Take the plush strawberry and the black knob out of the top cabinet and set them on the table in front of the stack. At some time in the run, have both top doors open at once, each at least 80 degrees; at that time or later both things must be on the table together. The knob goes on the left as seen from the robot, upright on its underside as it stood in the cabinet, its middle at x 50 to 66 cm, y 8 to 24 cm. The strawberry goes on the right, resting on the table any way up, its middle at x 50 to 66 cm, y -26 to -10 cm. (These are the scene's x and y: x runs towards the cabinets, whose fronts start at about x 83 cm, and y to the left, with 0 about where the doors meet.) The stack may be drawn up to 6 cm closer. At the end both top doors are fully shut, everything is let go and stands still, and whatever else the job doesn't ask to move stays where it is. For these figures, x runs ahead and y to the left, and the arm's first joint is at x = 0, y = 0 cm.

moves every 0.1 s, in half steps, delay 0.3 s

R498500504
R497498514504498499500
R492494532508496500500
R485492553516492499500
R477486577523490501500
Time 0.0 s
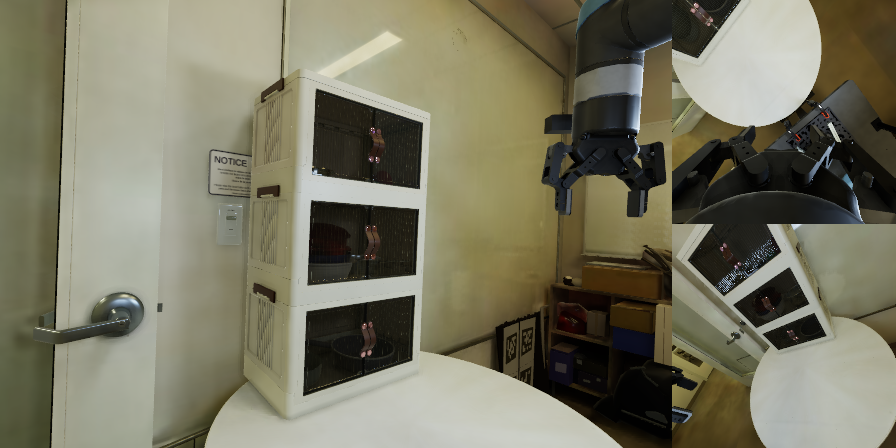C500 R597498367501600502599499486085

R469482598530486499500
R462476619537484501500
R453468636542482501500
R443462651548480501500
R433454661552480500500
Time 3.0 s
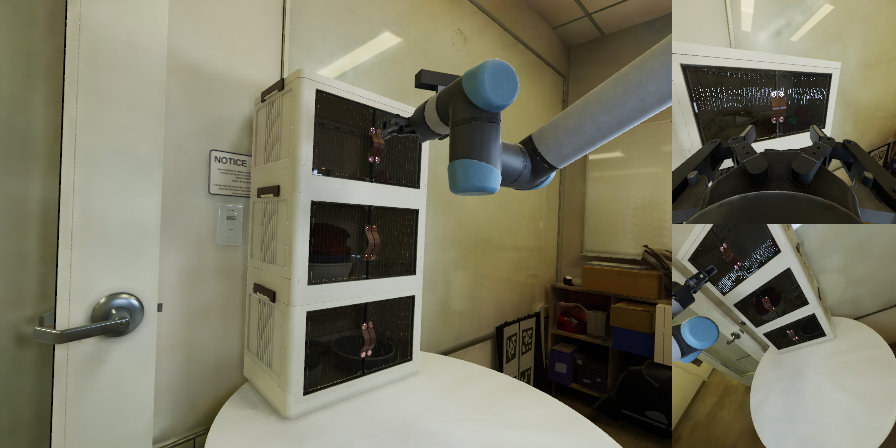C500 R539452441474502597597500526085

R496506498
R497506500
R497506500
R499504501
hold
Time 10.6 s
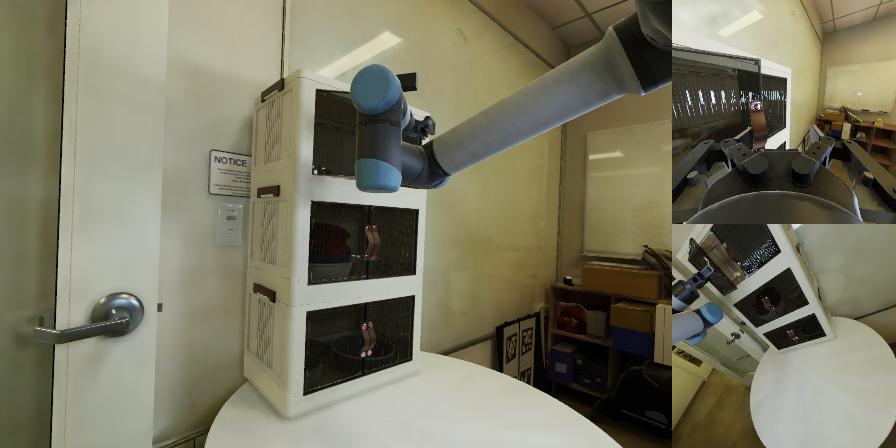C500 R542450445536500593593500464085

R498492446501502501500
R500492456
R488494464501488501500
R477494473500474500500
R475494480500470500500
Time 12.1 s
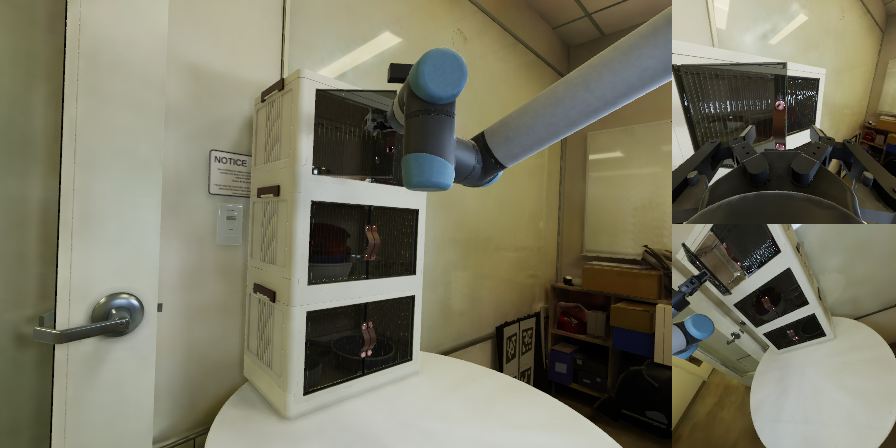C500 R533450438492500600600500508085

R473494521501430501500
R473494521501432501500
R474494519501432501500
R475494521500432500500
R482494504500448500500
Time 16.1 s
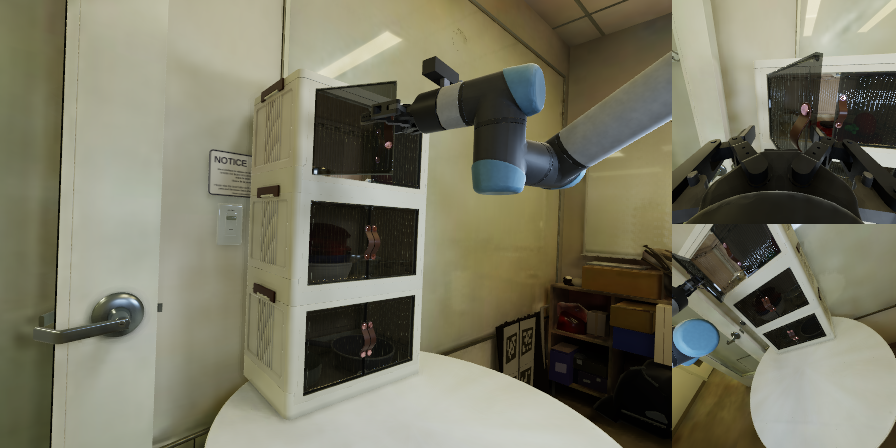C500 R520450425429501571571501571085

R501496499
R501496499
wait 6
R467500468500494500500
R398502390500482500500
R339502311500470500500
R353502325500474500500
R363502324500474500500
R408502378500482500500
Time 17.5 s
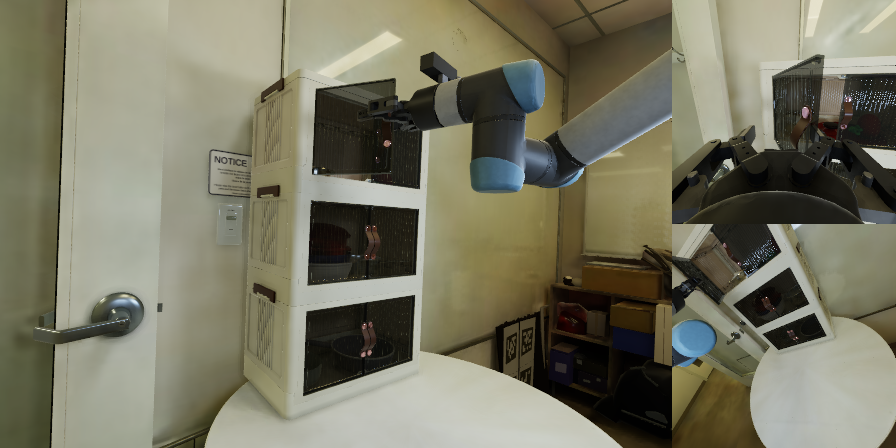C500 R516449420427500569569500573085

R442502422500488500500
R469502455500494500500
R483504480
R492504491
R496504498
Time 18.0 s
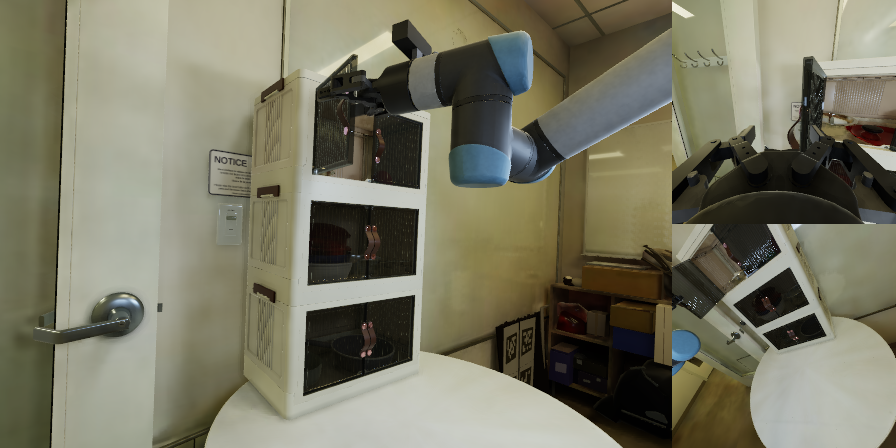C500 R498449398420500560560500580085

R497504500
R499504501
R500504503
hold
hold
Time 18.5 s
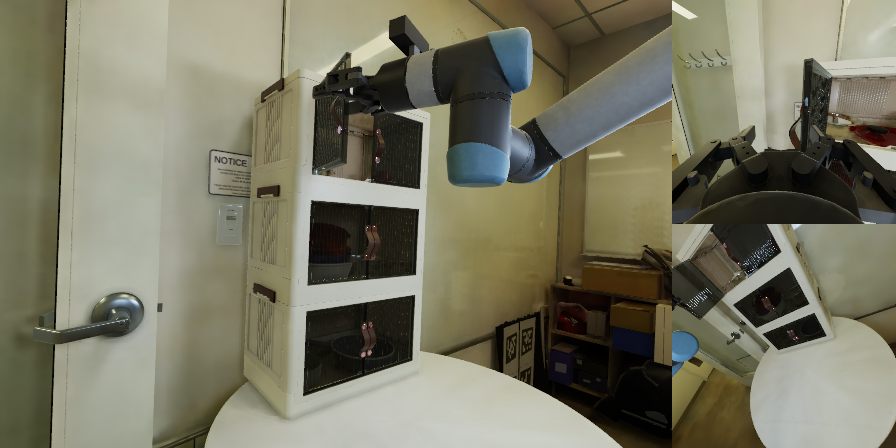C500 R496449396419500559559500581085

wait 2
R515496507500506500500
R550488524500522500500
R602480543500544500500
R656472556500564500500
R697468558500578500500
R710468549500580500500
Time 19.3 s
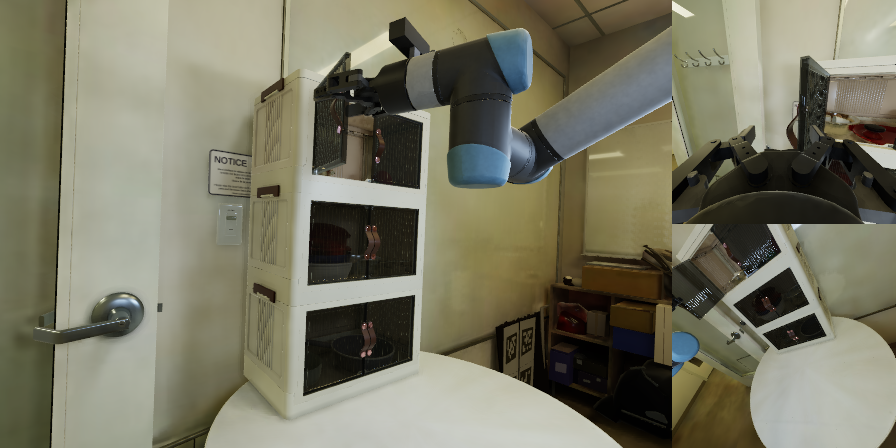C500 R498449397421500562562500579085

R683474535500568500500
R633480520500548500500
R583486509500530500500
R547490502500516500500
R524494499500508500500
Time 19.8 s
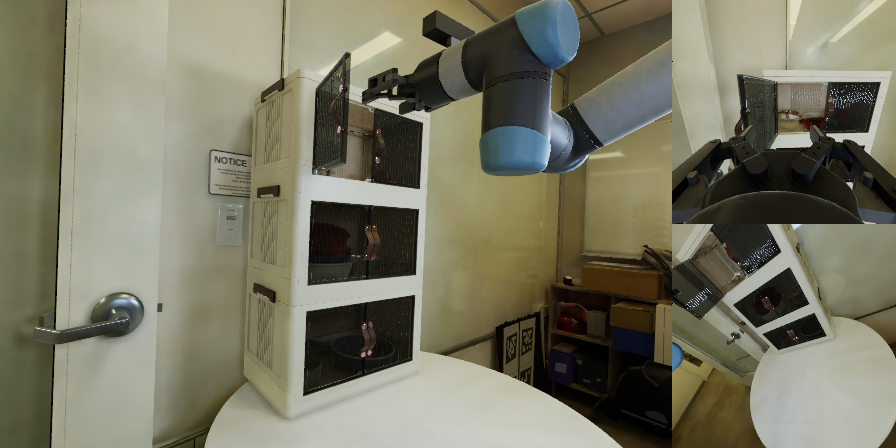C500 R523446405448500585585500552085

R513494499
R507496499
R504496499
R501496499
hold
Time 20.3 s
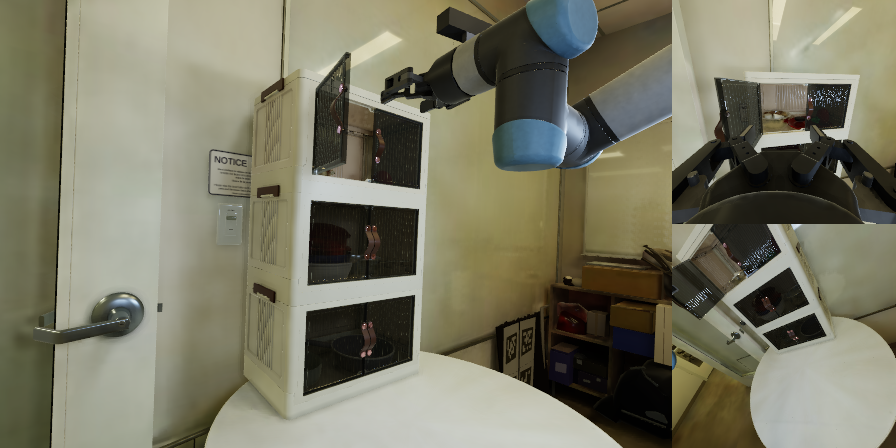C500 R531445406456501590590500544085

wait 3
R496498507
R485490531501502501500
R470480564500506500500
R454472608500510500500
R439464647500516500500
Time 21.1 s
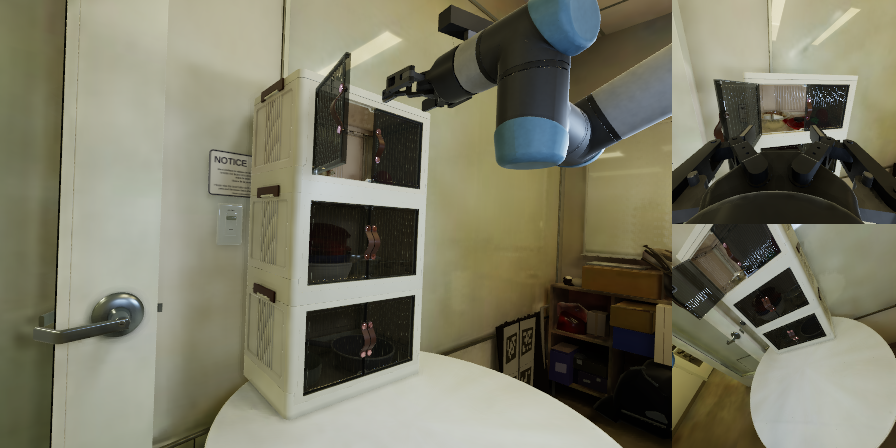C500 R532444406457500590590500543085

R426462684500520500500
R420466709500522500500
R417472726500524500500
R420484732500526500500
R425496729500526500500
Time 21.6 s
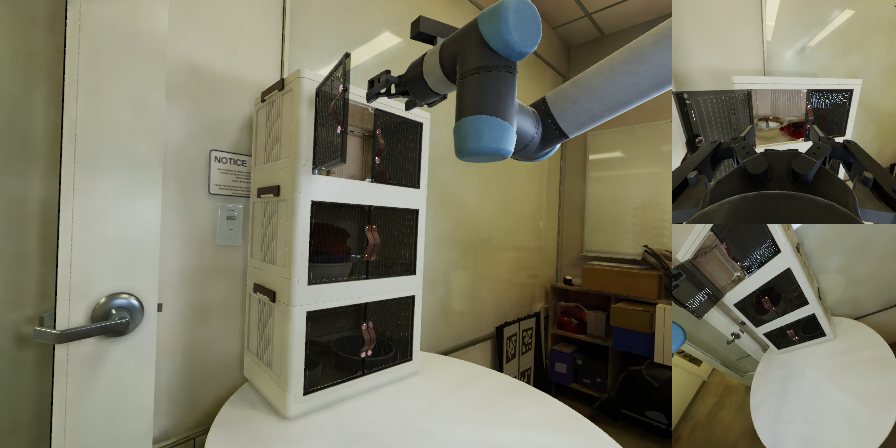C500 R525439422462500592592500538085

R434508718500526500500
R446518698500524500500
R456524672499520499500
R467526639499518499500
R478524601499512499500
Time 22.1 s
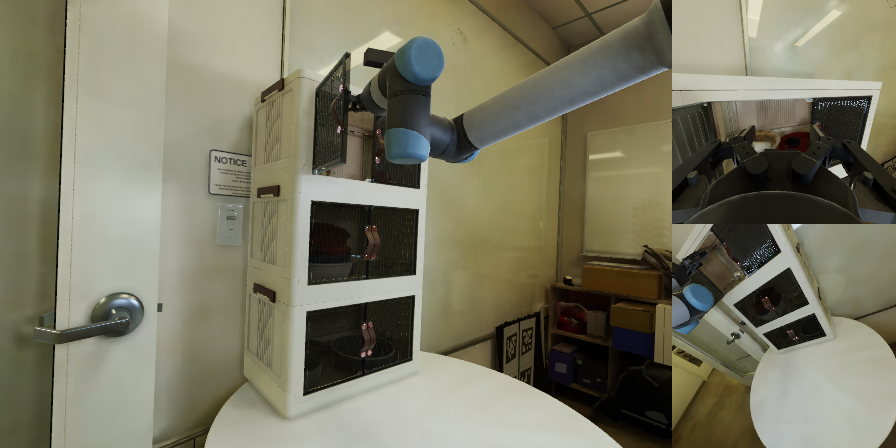C500 R514436452473500596596500527085

R486520566499508499500
R493516539
R497512523
R498510513
R500508508
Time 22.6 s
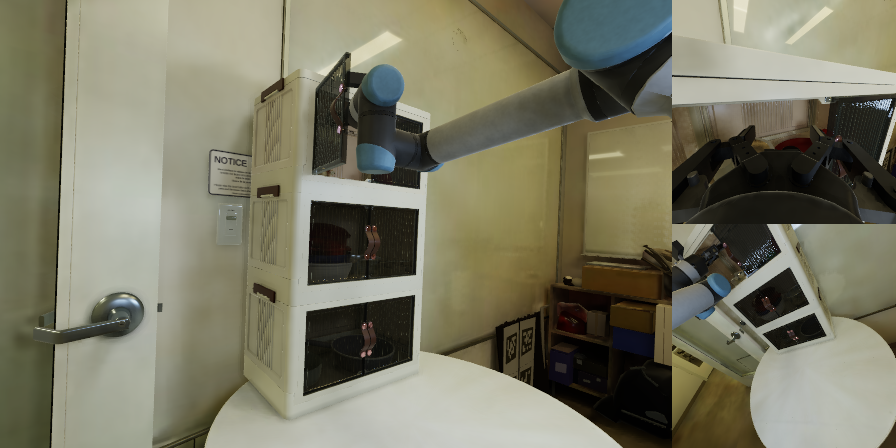C500 R508438474482500598598500518085

R498508507
R498508504
R498506504
hold
hold
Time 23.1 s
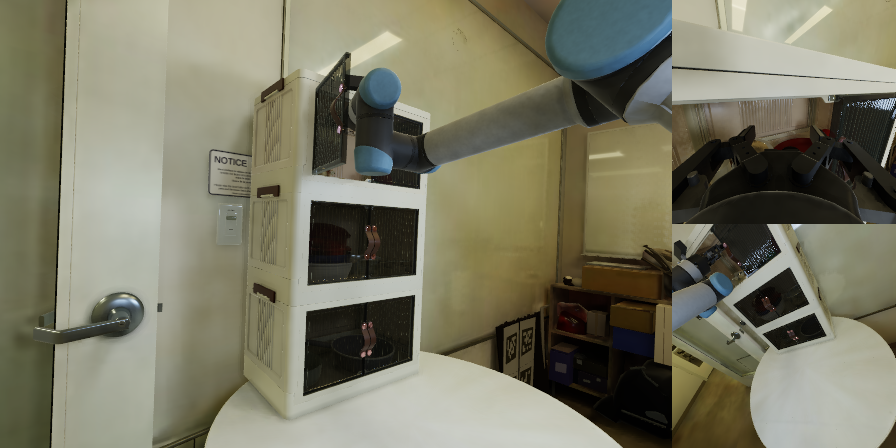C500 R508439476483500598598500517085

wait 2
R513498499501502501500
R525498501501504501500
R525498501
R530496491
R532494481
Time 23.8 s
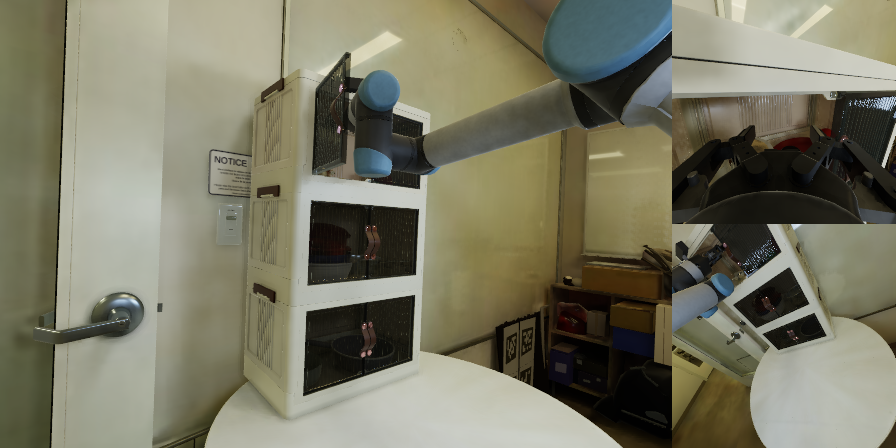C500 R508440477483501599599500517085

R537494475
R540494470
R543494467
R545494466
R540494470
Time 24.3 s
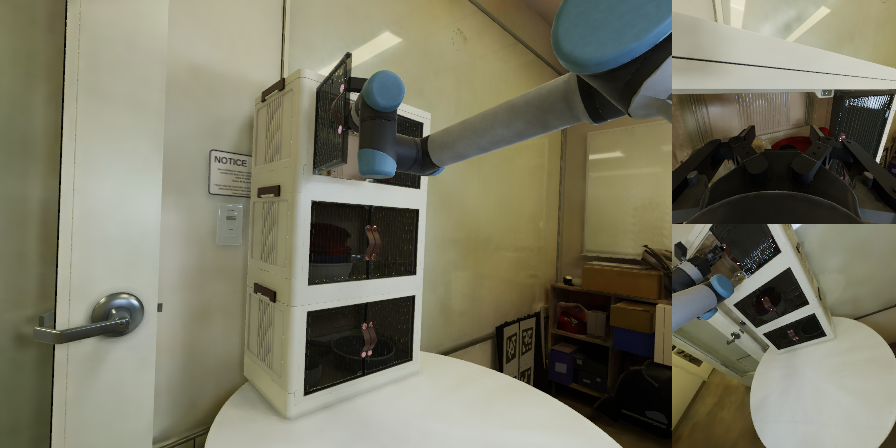C500 R510440475483500599599500517085

R542494471
R543494473
R545494471500504500500
R547494471
R549494470
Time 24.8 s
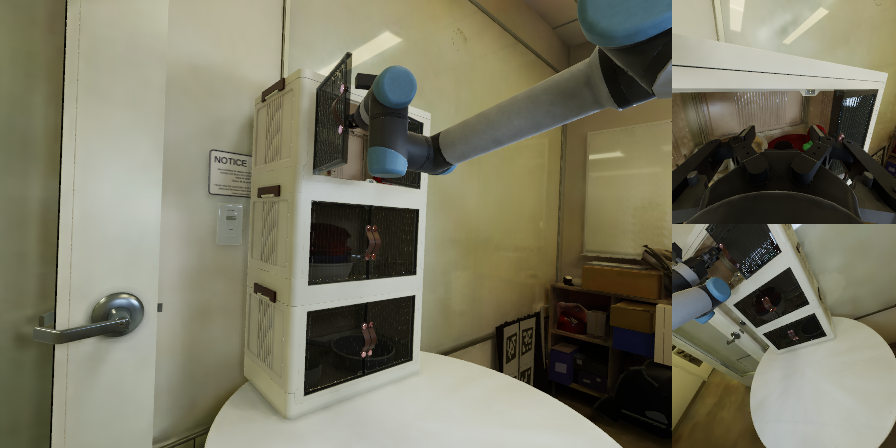C500 R515440470484500599599500516085

R550494469
R546494473
R547494474501506501500
R549494476
R549492476501506501500
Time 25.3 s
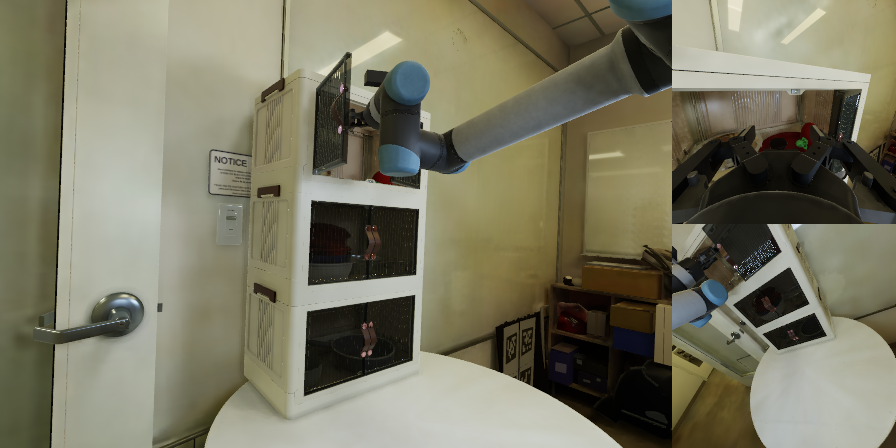C500 R521440466485501599599500515085

R551492476500506500500
R551494476500506500500
R551492476500506500500
R546492478
R546492481501506501500
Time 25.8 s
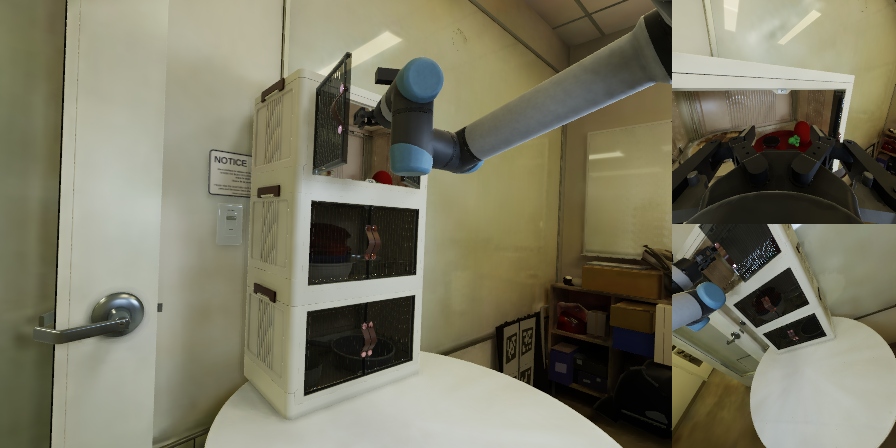C500 R527440463487500599599500513085

R547492483501508501500
R548492484501508501500
R551492484501510501500
R553492486501510501500
R550492486501508501500
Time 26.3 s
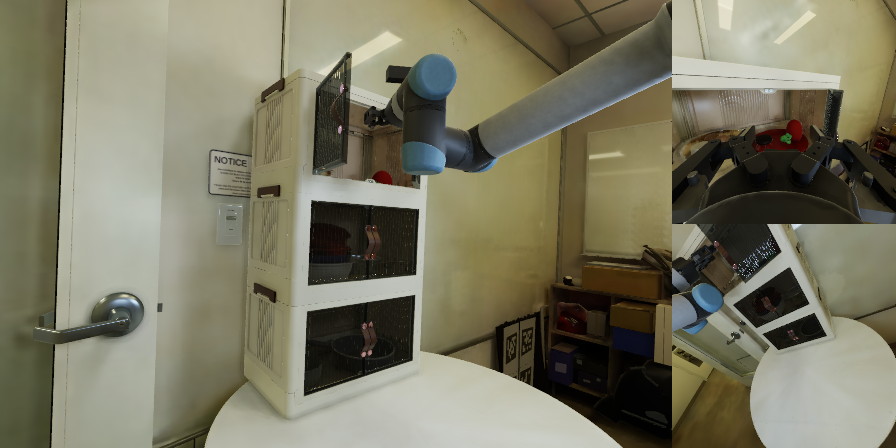C500 R534440460490501600600500510085

R548492487501508501500
R541494488501506501500
R537494490501506501500
R534494492501506501500
R533492494500506500500
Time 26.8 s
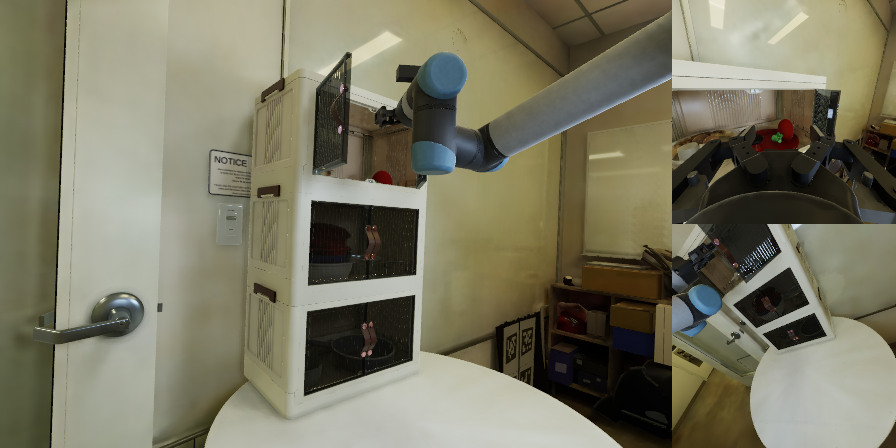C500 R541440459495501600600500505085

R531492495500506500500
R530492496
R527494496501506501500
R524494496
R523494495
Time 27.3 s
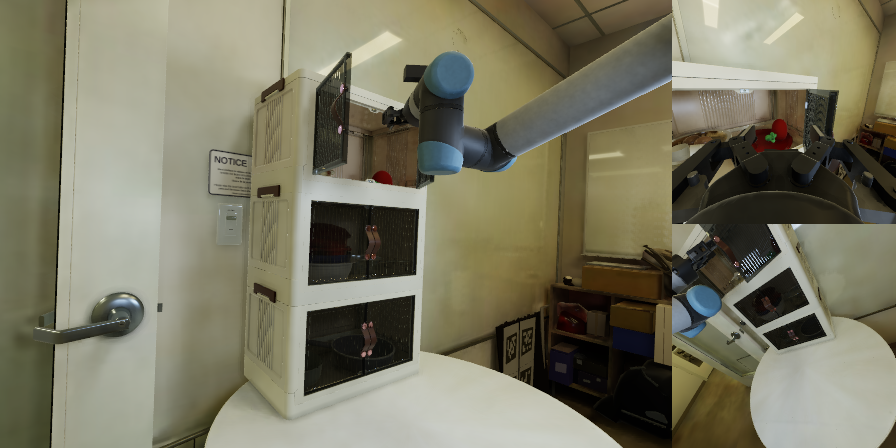C500 R546440458498501600600500502085

R520494495
R520494495500504500500
R517494495
R516492496
R514494495
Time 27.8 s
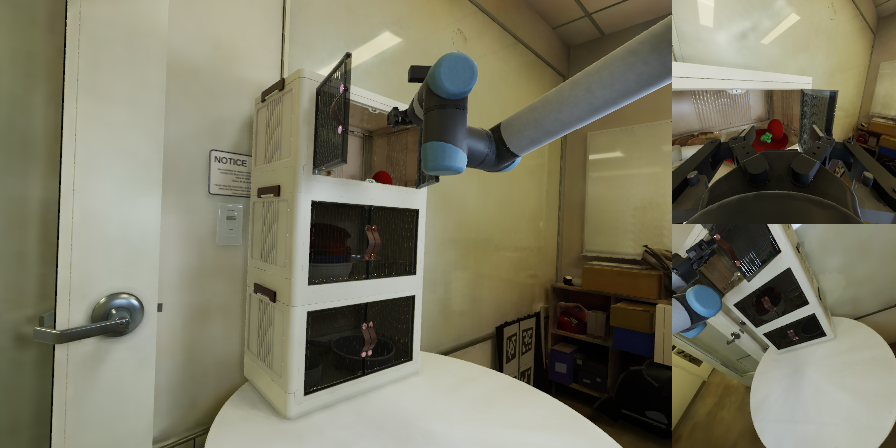C500 R549440459500501600600500500085

R514494495
R513494496501502501500
R513494496
R511494495
R511494495
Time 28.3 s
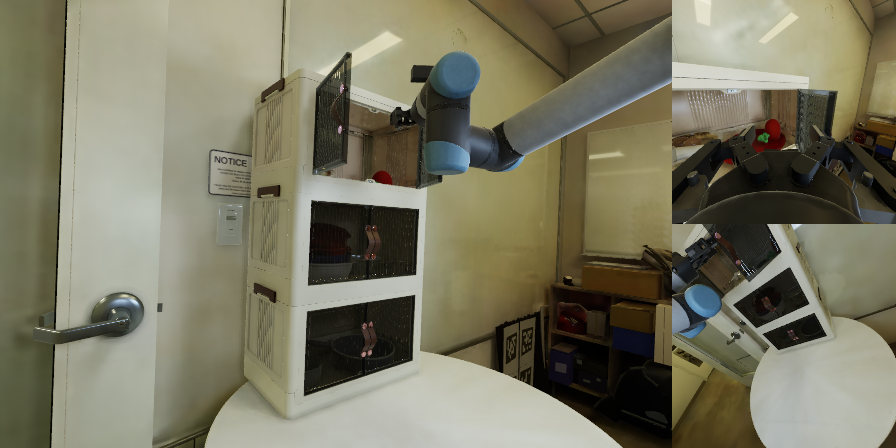C500 R551440459502501600600500498085

R511494495501502501500
R511494495
R511492495
R511492495
R511492495501502499500
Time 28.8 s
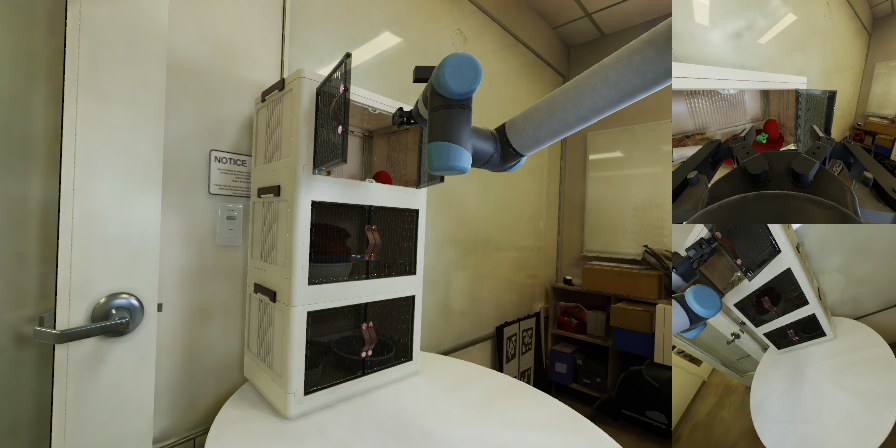C500 R552440459502501600600500498085

R510492496
R507494496
R506494494
R504494496
R503494494
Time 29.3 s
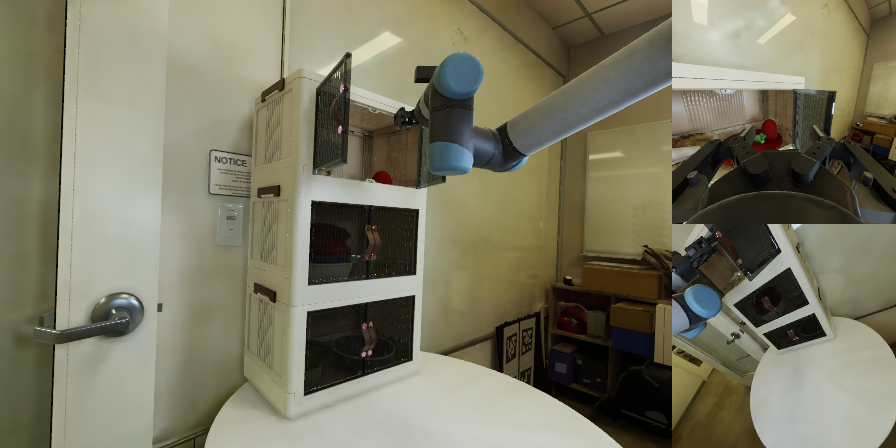C500 R553440459503501600600500497085

R503494494
R502496496
R500496497
hold
hold
hold
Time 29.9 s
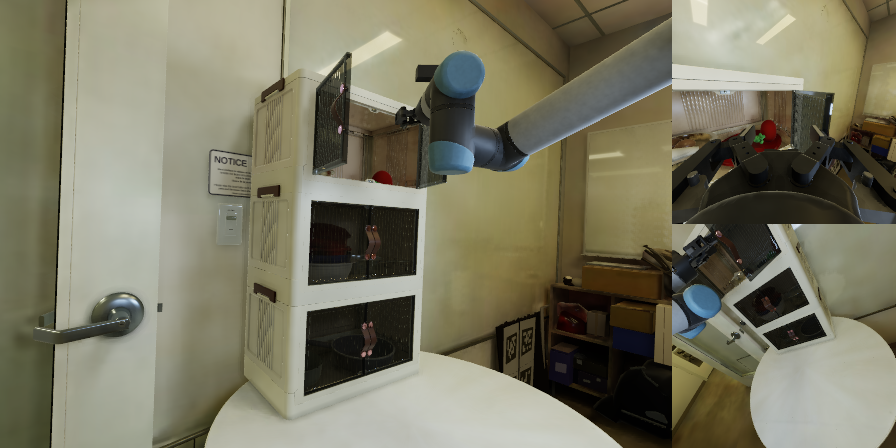C500 R554439458504500600600499496085

hold
R536502529
R620502585
R705502631
R688500616
R689500605
R631500568
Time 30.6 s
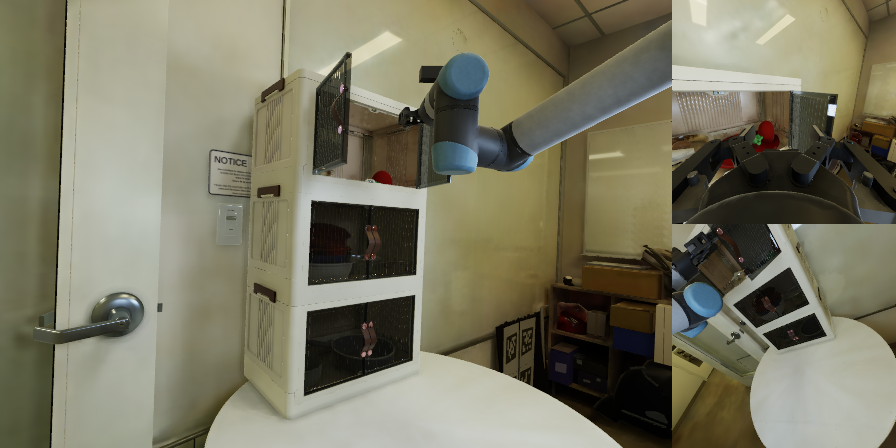C500 R559439462504500600600499496085

R585500540
R549500522
R524500510
R513502505
R506502503
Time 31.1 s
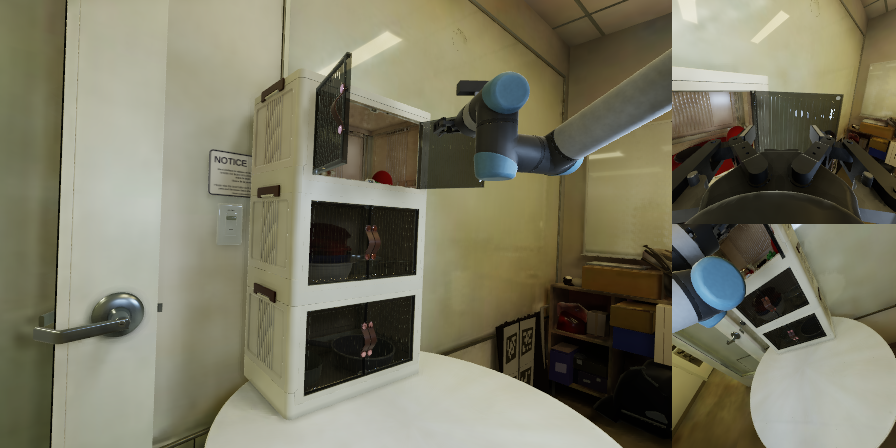C500 R583439476504500600600499496085

hold
hold
hold
hold
hold
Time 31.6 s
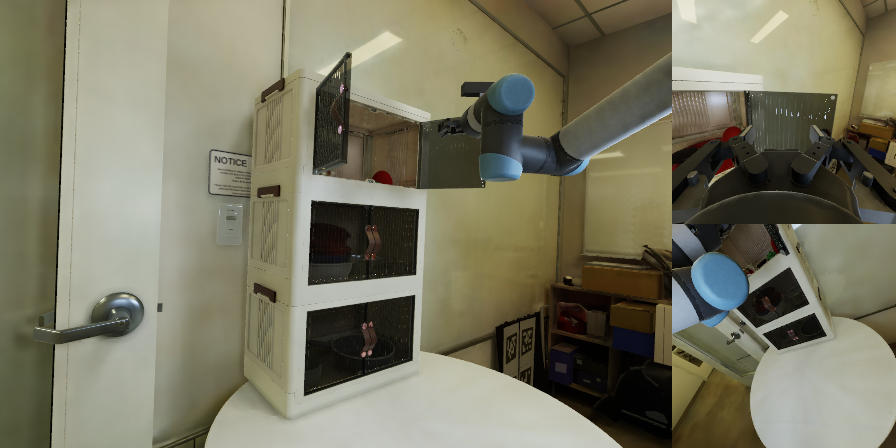C500 R585439477504500600600499496085

R469510496496496501500
R397534485483488502500
R304564463467476501500
R223592433455466499500
R260580439460470499500
R251586419459470495500
R297572423465476495500
R353554441476482495500
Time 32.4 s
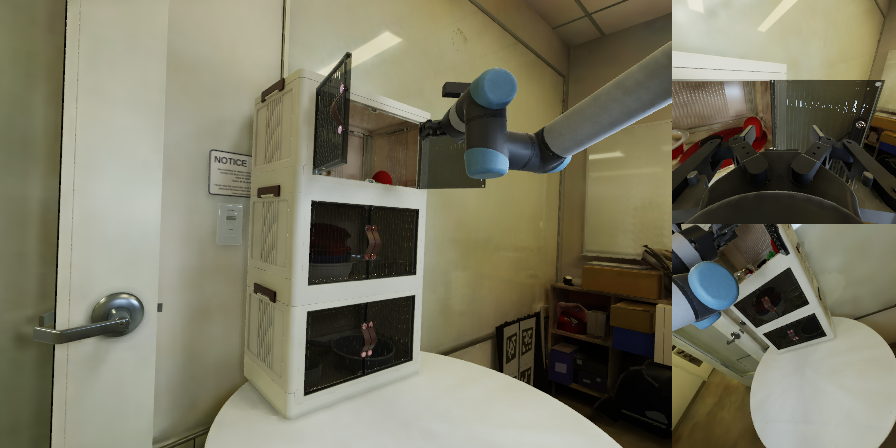C500 R567445473496510599600500504085

R403536460483488497500
R445520478492494497500
R471512489
R485506495
R492504500
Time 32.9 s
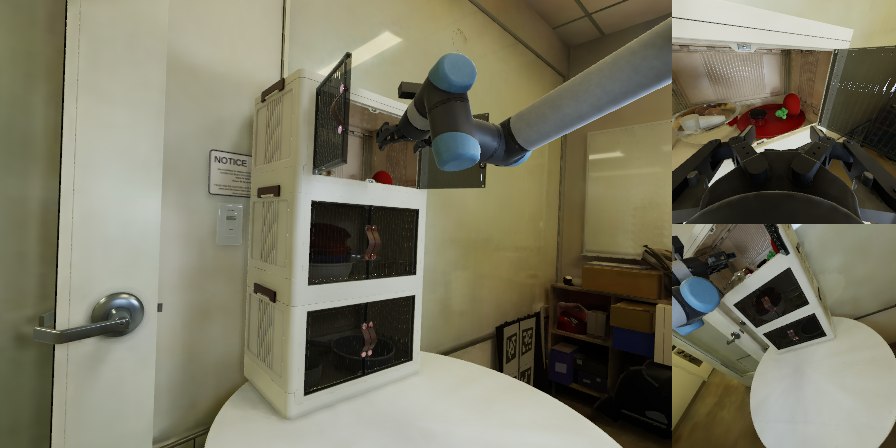C500 R539454464484526595599500516085

R494504500
hold
hold
hold
hold
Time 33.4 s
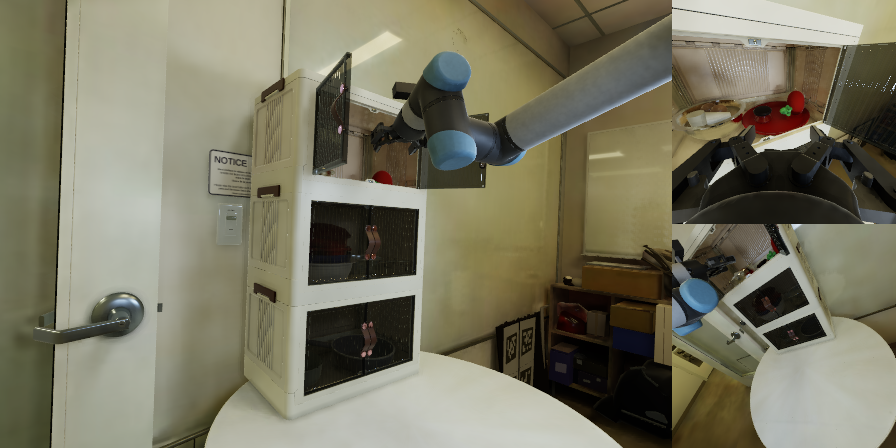C500 R537455462484528595599500517085

hold
R501498510
R499496534501506501500
R496494571503512500500
R493494609506520500500
R491496644506526500500
R493504667508532500500
R497512680508536500500
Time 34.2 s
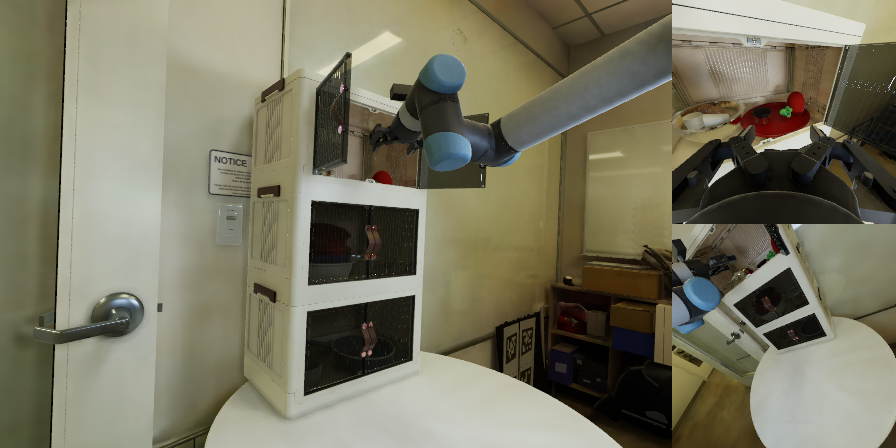C500 R536455466486527595599500515085

R502524678510538502500
R506532666510538502500
R511538645508536500500
R513538618508530500500
R512532585506524500500
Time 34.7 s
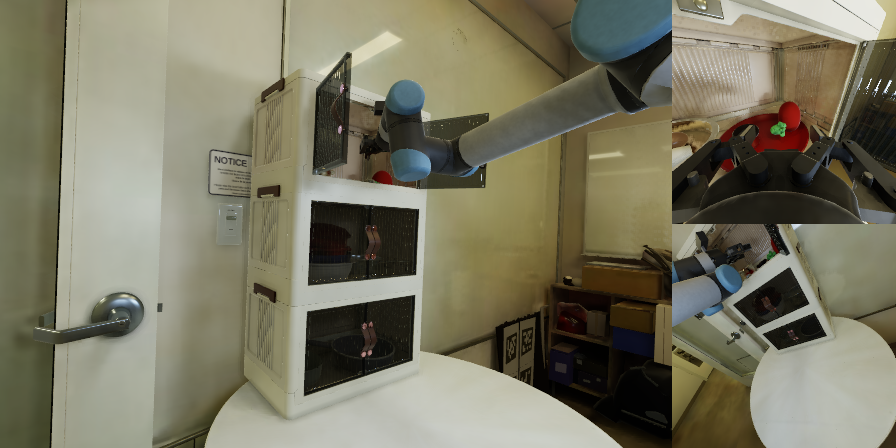C500 R534456490501523597600499499085

R511524555503516500500
R509516533503510500500
R507510519
R505506509
R506502506
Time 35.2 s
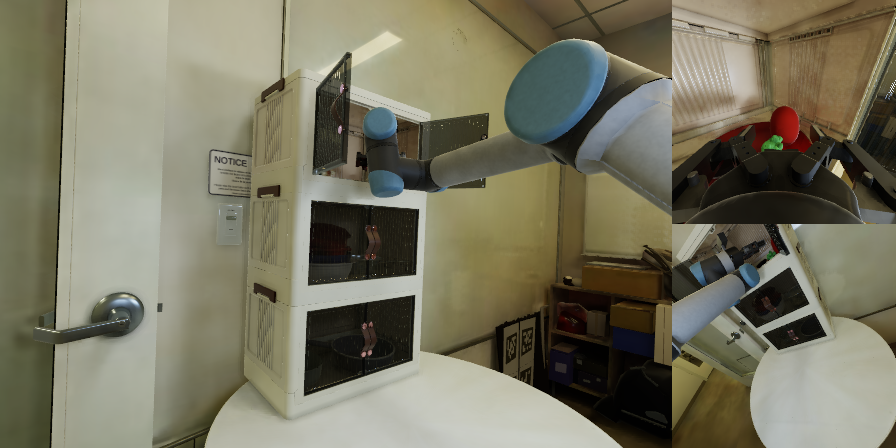C500 R535461506515519597599500485085

R504502504
R504500502
hold
hold
hold
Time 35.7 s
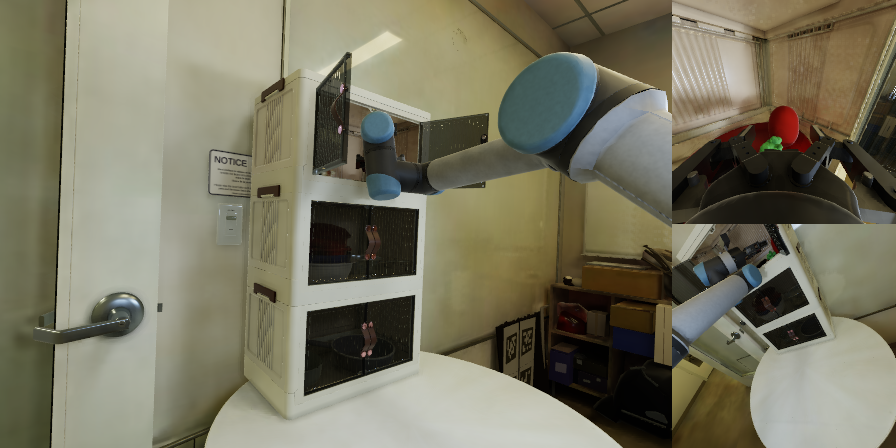C500 R536461508517519597599500483085

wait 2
R498502507497498500500
R498504527493498501500
R500508552487496501500
R504514579480496502500
R508520598474496502500
R515528602470496504500
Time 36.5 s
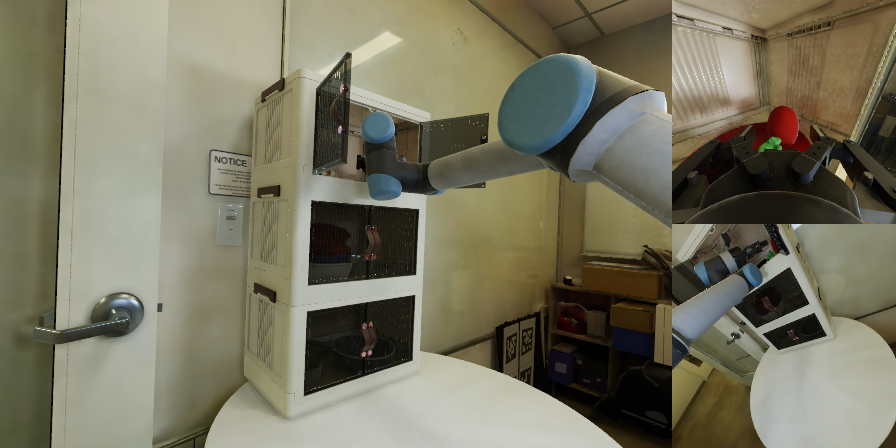C500 R536462508517519597599500483085

R520532597469496505500
R522532581470496506500
R521528560477496505500
R515520539484498504500
R509514521491498503500
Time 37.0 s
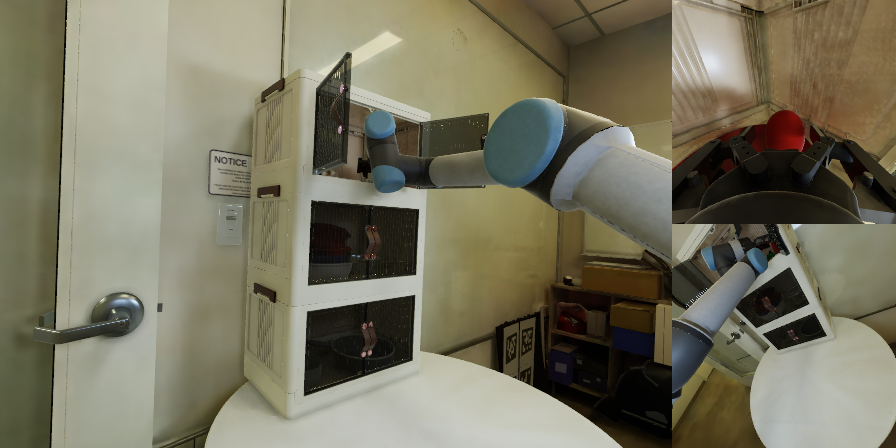C500 R538464522514532594599499485085

R505508511
R500506506
R500504503
hold
hold
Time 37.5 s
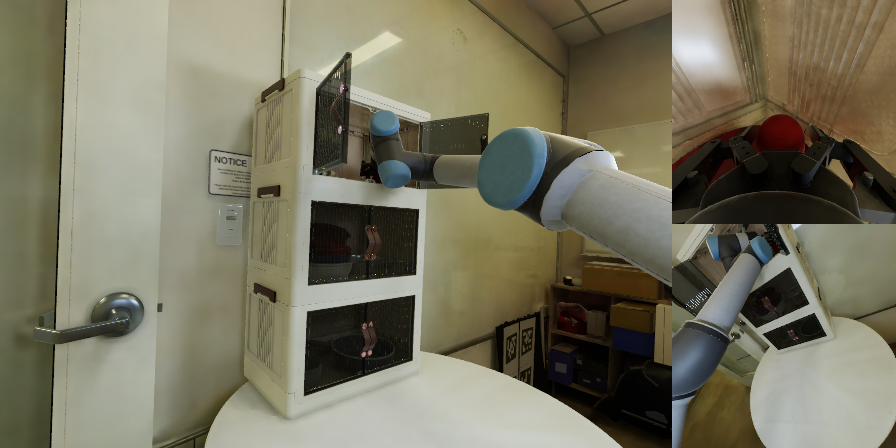C500 R540467528513539591599500486085

hold
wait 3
R500500500500500500460
R500498500500500500460
R500498500500500500460
hold
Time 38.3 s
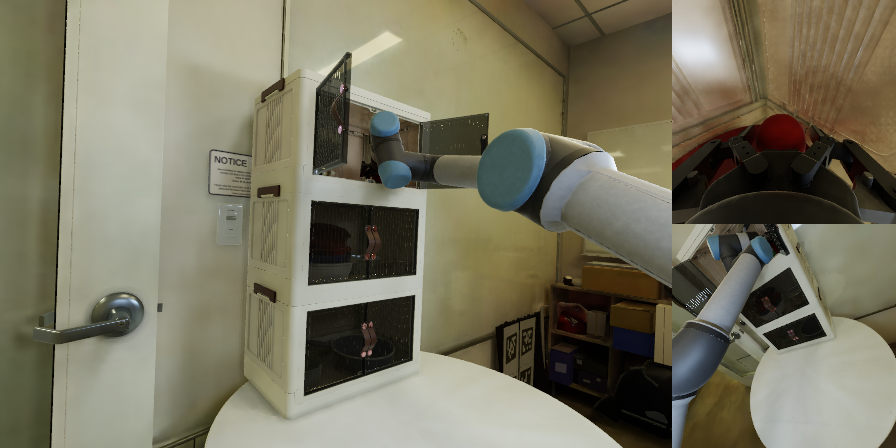C500 R540468529512540591599500487085

R500500500500500500460
R500500500500500500460
R500502500500500500460
R500502500500500500460
R500500500500500500460
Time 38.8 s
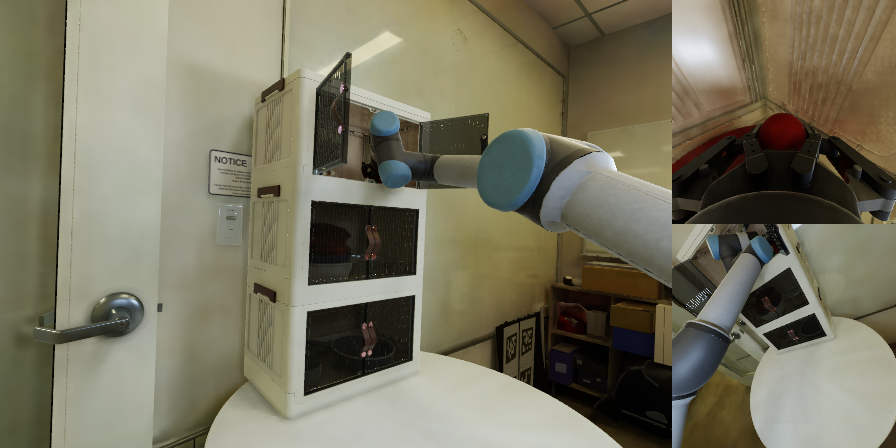C500 R540467529512540591599500487059

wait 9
R497494497503498500490
R497488491507496502490
R495480486510494502490
R496468476515490505490
R498456463520488503490
R501448449524486505490
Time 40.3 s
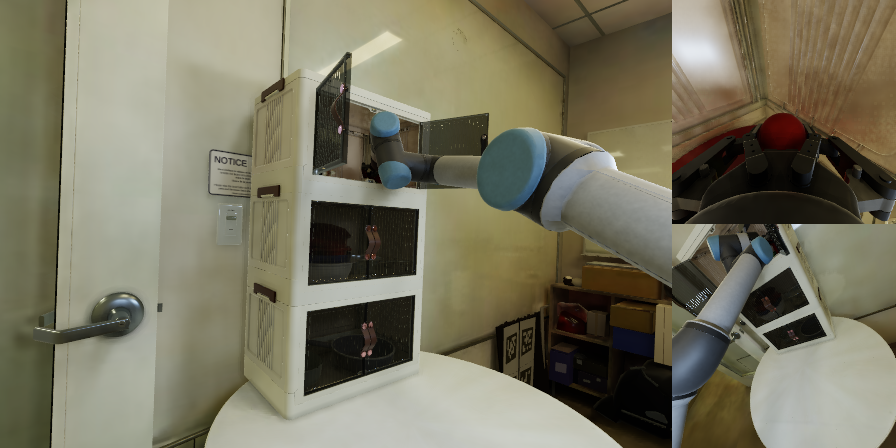C500 R540468528512539591599500487059

R504442432530484505490
R509438414532482505490
R515436394537480504490
R523436373540480504490
R529438354541480502490
